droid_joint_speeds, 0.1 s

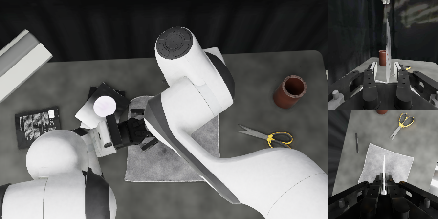R joints 28 -1 -1 -114 -11 110 61, 497 -43 342, 5 -18 -98, -97 -26 0, 5. L joints -8 23 12 -140 -103 89 118, 477 39 179, 26 -97 0, -97 -26 0, 36. Camera 152 49 1268, 32 -1 -95, -4 -100 0

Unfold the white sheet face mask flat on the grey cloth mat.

[0.00, 0.00, 0.00, 0.00, 0.00, 0.00, 0.00, 1.00, 0.00, 0.00, 0.00, 0.00, 0.00, 0.00, 0.00, 0.57]
